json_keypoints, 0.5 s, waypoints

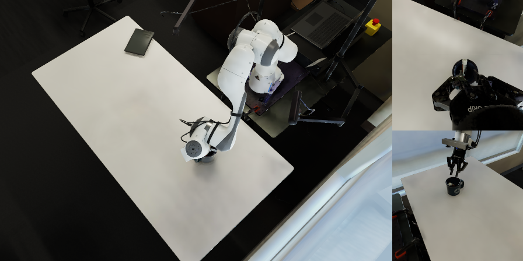R 548 112 148, -43 -20 -88, -44 90 1, 36. Camera 1013 548 1587, -30 -33 -89, -74 67 0
{"arm": {"points": [599.4, 136.2, 253.8, 560.7, 86.8, 147.7, 536.0, 137.4, 148.1]}}

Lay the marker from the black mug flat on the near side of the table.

{"arm": {"points": [580.4, 124.9, 181.9, 540.4, 75.2, 76.4, 516.7, 126.4, 76.3]}}
